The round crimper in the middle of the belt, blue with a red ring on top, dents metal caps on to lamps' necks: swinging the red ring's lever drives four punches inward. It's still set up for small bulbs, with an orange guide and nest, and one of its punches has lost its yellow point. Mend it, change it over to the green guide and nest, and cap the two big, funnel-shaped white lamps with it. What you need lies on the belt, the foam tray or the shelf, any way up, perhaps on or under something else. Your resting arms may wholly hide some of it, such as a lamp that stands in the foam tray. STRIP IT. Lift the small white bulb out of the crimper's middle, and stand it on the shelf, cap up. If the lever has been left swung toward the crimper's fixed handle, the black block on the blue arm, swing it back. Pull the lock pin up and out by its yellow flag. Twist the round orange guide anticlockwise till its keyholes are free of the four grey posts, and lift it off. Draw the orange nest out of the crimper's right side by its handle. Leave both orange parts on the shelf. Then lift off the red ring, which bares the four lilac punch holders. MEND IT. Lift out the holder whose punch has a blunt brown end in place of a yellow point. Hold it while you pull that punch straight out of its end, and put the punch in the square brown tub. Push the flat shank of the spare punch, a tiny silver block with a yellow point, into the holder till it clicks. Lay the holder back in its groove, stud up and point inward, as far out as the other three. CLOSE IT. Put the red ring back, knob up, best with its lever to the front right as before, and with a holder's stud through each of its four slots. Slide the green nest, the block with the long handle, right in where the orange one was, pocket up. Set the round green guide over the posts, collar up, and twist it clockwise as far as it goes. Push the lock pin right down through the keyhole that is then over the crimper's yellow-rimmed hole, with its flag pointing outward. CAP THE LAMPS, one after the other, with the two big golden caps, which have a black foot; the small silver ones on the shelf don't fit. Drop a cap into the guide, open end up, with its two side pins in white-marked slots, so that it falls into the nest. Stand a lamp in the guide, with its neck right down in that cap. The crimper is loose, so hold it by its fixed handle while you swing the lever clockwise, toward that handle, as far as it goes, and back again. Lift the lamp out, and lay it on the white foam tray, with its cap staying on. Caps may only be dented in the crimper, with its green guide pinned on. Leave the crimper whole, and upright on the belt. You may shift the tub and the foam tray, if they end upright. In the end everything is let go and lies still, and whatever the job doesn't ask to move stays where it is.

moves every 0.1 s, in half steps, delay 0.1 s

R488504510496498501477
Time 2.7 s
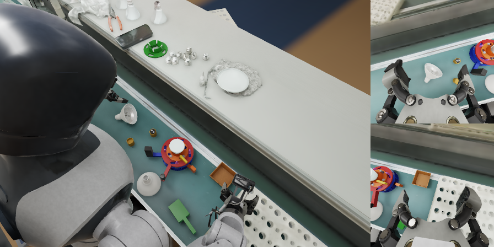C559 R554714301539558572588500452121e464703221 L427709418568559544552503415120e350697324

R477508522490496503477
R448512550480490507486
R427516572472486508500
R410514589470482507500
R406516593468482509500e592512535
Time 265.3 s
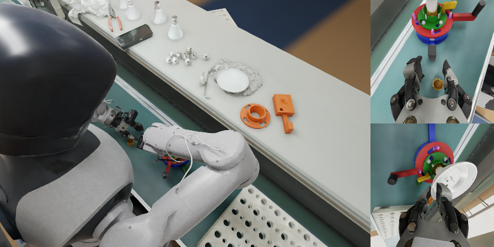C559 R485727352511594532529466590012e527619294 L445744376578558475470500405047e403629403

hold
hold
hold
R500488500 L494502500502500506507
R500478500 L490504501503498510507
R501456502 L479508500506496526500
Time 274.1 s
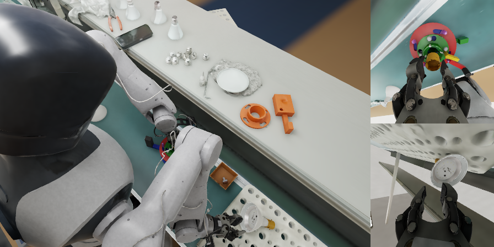C559 R557735270589545499484534592036e510641312 L489737362513599503523500403036e433613381

L498526501
L498526501501502502490
L501526502
L500524500
L498522501
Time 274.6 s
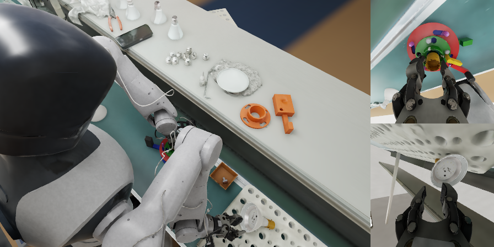C559 R557735270589545499484534592036e510641312 L489743362513599503523501403036e435617381

L498518501
L500510500500500500514
L500504500500500500508
L500502500500500500506
hold
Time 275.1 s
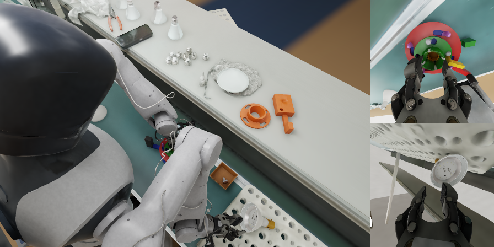C559 R557735270589545499484534592036e510641312 L488746362513599503523500403044e436619381

hold
hold
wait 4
L500482500
L500464500
L501456504
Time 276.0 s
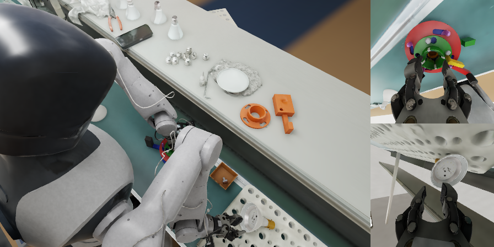C559 R557735270589545499484534592036e510641312 L488744362512599503523500403044e435618381

L498460507
L488474510500500500510
L482484513500500500510
L437492534501500502507
L399496557500500503500
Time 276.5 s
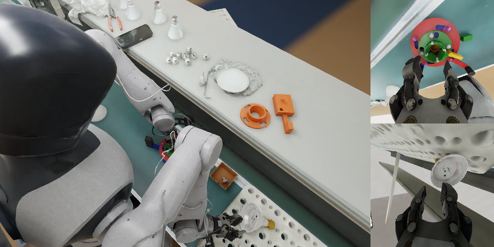C559 R557735270589545499484534592036e510641312 L484738365512599503522500403052e430612383

L378498569500500506500
L381496569e411478549
L381496567501498504500e405482546
L380498565
L381498564498498504500
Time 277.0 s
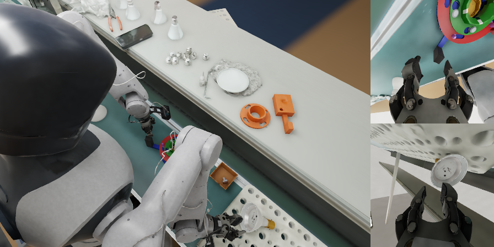C559 R557735270589545499484534592036e510641312 L455738381509600503522501402053e411606394

L378498566
L382498568501498504500
L379498568500498506500e403490512
L381498567e397494508
L382498565500496503500
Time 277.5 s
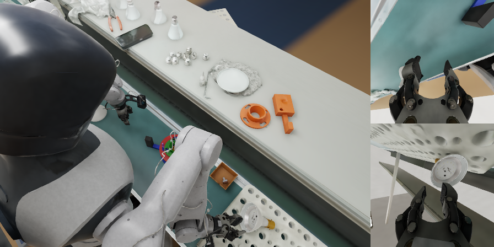C559 R557735270589545499484534592036e510641312 L424738397505600501521500402053e390601397

L382498568501496504500
L382498571501498504500
L381498569e423502489
L382498571501498504500e423508489
L394500563
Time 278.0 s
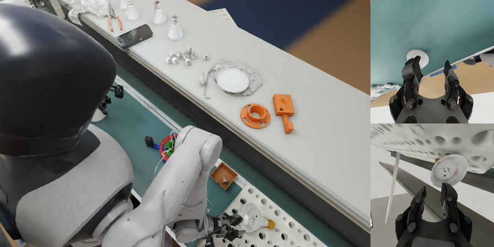C559 R557735270589545499484534592036e510641312 L393738414502600500520500402053e372600396

L403498559501496504500
L421498546
L439500539e471510496
L459500526e473510496
L474500519
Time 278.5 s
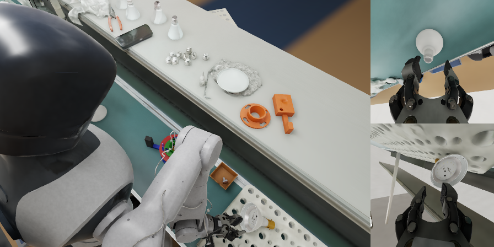C559 R557735270589545499484534592036e510641312 L373738425499600500522500402053e363602395

L491498511
L497498503
hold
hold
hold
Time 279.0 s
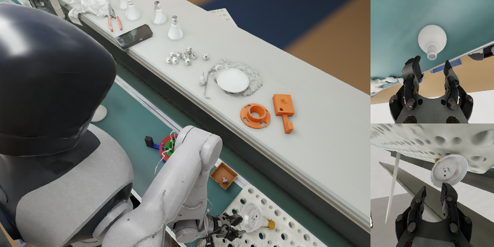C559 R557735270589545499484534592036e510641312 L370738427500600500522500402053e361604395

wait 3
L500518503498502501500
L501534504498504501500
L498548501498504501500
L497556500
L496544498
L497528497
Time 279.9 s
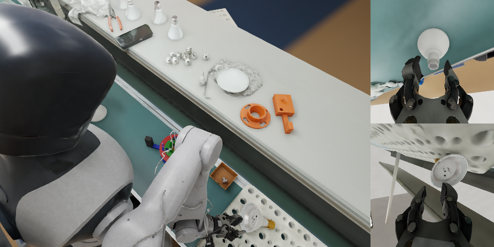C559 R557735270589545499484534592036e510641312 L371747428499600500520500402053e360610398

L497514500500500503460
L497506500500500503460
L500502500500500500460e493504498
L500500500500500500472e490502498
L500500500500500500472
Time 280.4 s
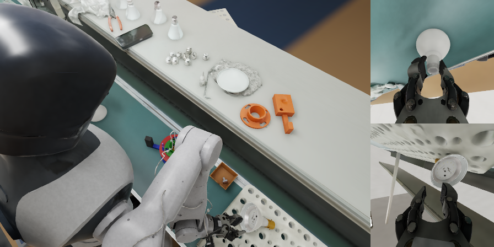C559 R557735270589545499484534592036e510641312 L370750428499600500520500402028e360613398

L499500498500500500472
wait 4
R496494511504496505500 L500482500
R492490525506490510500 L500464500
R487478550511480519500 L507454502499500498490
R481470568516474526500 L510452499497498497490
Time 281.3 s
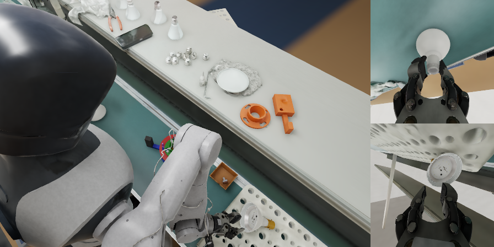C559 R555735274586551506476530592036e509637313 L370745427499600499520499402028e359610397

R481460576520470527500 L530460485494494490490
R481458579520468530500e511402475 L549468472490490482490
R484456577519468529500e523396459 L581470450481484471490e469492482
R488454576522474529500 L602466435475480464490e460500481
R486456577523472530500 L614466430474478459490
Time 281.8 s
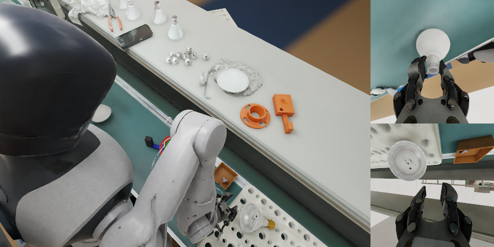C559 R548728294561569538445502583036e508616309 L383736418516598487528483405028e356605393

R486456580522470529500e510422450 L611466430474478459490
R484456577522470529500e519428442 L612466429472478461490
R483454579525472529500 L611466427472478461490
R477456572523472528500 L614466427474478459490e455544491
R469458568523470530500e533460433 L613466426472478461490e450560490
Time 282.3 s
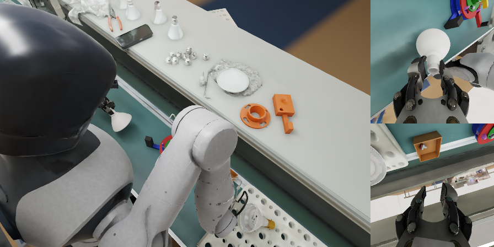C559 R539718314523573565428468562036e510600298 L412728399553580472534449421028e347610391

R461460562523470530500e547464419 L616462426471478459490
R459454563526472531500 L614460427472478458490
R447456555524470532500 L611464424471478459490
R443460551523468530500e545500433 L611464424470476458490
R439462549521470532500e553510426 L614458427470476458490
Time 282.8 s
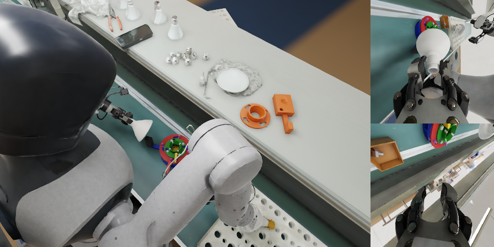C559 R525709328481560578429437531036e519596284 L441719380582548469525421444028e334634385

R440454553526472533500 L615454429471476456490
R436456549526470533500 L608456435474478459490
R435462547523470533500e574564396 L595464438475480464490
R443458548523474533500e569582402 L577470451480486470490
R449458545523476530500 L560478460483488477490
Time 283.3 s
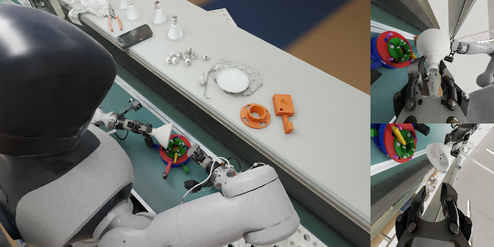C559 R506700339443534574447415499036e534604266 L467710363597511479504406467028e332673365

R460468536518482524500 L539486478490492485490e524552457
R469478529514486520500e528576468 L524490485492496491490e517534467
R480486520509490514500e519560473 L512496498496496495490
R492490515506496510500
R498496507
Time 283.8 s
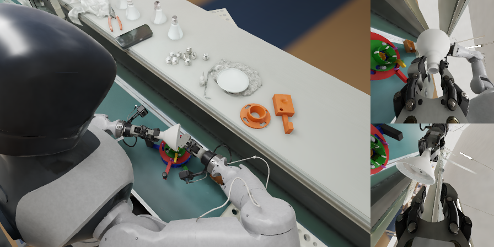C559 R496693346427514567465408481036e542621256 L474708358599500484496404474028e337683357

Re502510493
Re502506490
R504498502
hold
hold
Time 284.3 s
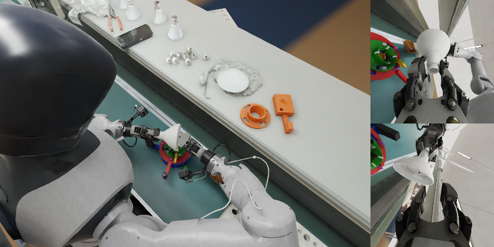C559 R496693347427512567467408480036e542624255 L474708358599500484496404474028e337684357

R493502511499500498496
R481504521
R468504530e504528499
R461506531e508538494
R471500522
R478500514
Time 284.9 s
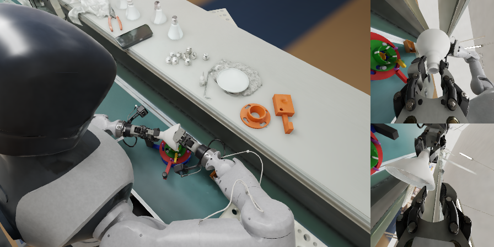C559 R491694353427513567466408481033e543628256 L474708358599500484496403474028e337684356

R487502506497500500467e502514493
R493500501497500500468e502512487
R499496498501500502481
R496498498
hold
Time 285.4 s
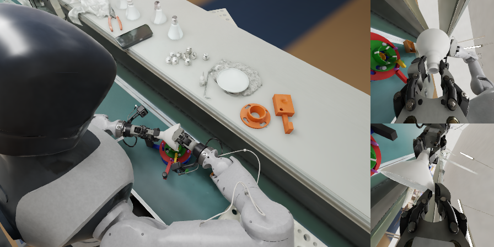C559 R489694354427514567465408482005e543630256 L474708358599500484496404474028e337684356

hold
hold
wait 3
L500500500500500500526
L500500500500500500526
L500500500500500500522
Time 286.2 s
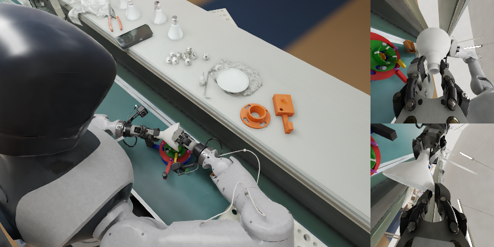C559 R489694354427514567466408481004e543630256 L474708358599500484496403474040e337683356

R504502502 L500500500500500500505
R504502502
R504502502
hold
L481500503
L464500504
R498506501499500493497 L454506507503502503500
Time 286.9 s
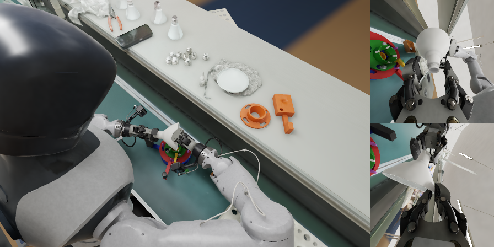C559 R489694354427513567466408481004e543630256 L472707359599499484495403474053e335682357

R495510504497500484497e503508482 L452506509505502503500
R487514506499498467497e500494482 L459518514518506503500
R484518509499496456497 L468528514531512505500
R479520510498494452497 L470540520541516508500
R479520510497494450497 L472544523546518508500
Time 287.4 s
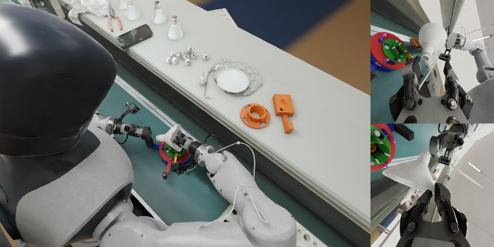C559 R487700355433535565442420484004e543627255 L462712361597506478496409459053e330674361

R475522508496494449497 L474546528549518508500
R475522508497494447497 L472542529550518507500
R472522508497494447497e483464545 L472542529550518507500
R472524508497492447497e478466555 L474542528549518508500e498494504
R471522509496492449497 L474542528549518508500e498498501
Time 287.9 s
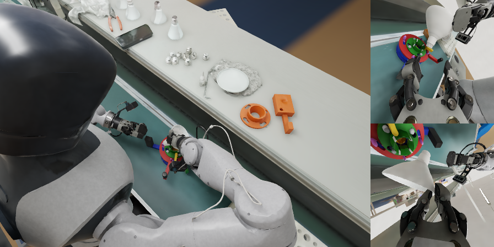C559 R484709358457566562411456485004e539617265 L454724367591525468491436424053e330670365

R474524509496492449497 L472542526549518508500
R471524509496492449497 L471544525549518508500
R471526509495492447497 L471544525549518508500
R468526509496490449497 L472542523546518508500
R470526507497490453497 L474538522543516508500
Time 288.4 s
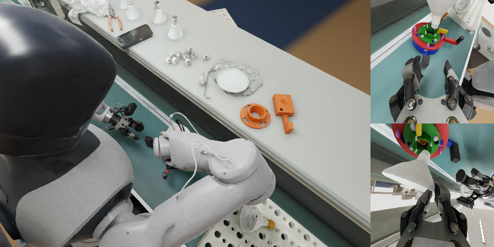C559 R480716360492582557401502484004e528610285 L447735373583546470480475405053e330669366

R473524505496492461497 L477532519535514504500
R478518505495494470497 L482524513527512504500
R485512504497496481497 L486518509517506504500
R490508503500498487497 L491512502511504504500
R497504503500500494497e469486519 L496506498506504500500
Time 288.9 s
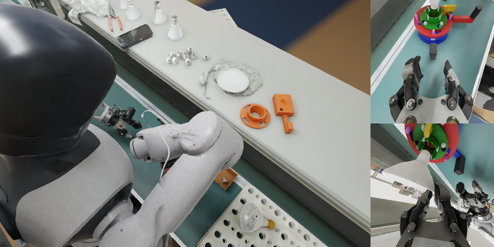C559 R476720362514583555407529479004e515609301 L443742377578557476471499404053e329667367

R496500501e477484509
R505496503
R503498503
R503498503
hold
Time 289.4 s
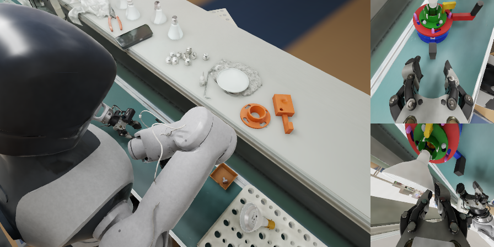C559 R476721362515582555407530479004e512608303 L442743377578557475470500405053e329667367

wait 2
R500504500
R500508500503500500497
R500512497
R500510497e478490511
R500510497502500499497e472488513
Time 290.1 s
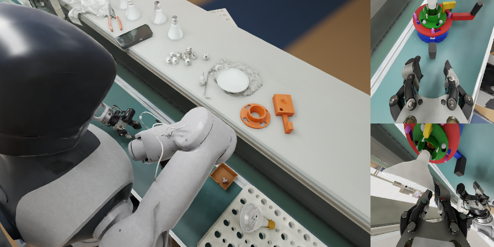C559 R475722362514582556407530480004e511609304 L442743377578557475470500405053e329667367

R501508502
R502512499502500499497
R499510498
R500510497e484498509
R502512499501500502497e478496511
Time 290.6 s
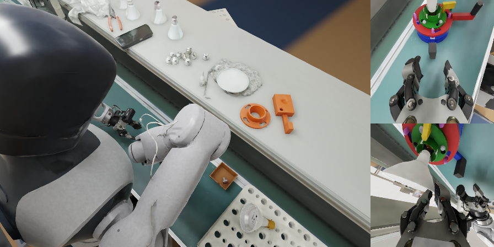C559 R475724362515581557407531480004e508609306 L442743377578557475470500405053e329667367

R503512500
R502508499
R499510498
R500512500
R500514500e485504510
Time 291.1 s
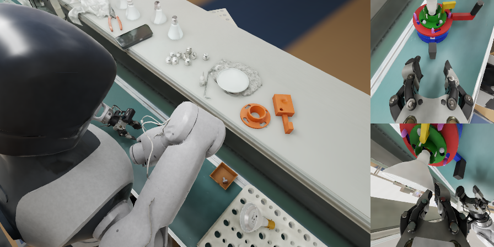C559 R476727362514580558407531480004e506609308 L442743377578557475470500405053e329667367

R499510498e484500509
R500510500
R501510502
R500512500
R499510498
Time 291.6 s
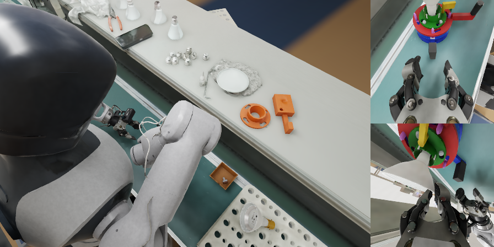C559 R476729362515580558407531481004e504610309 L442743377578557475470500405053e329667367

R499512498
R499512498
R500514497
R499510498
R499510498
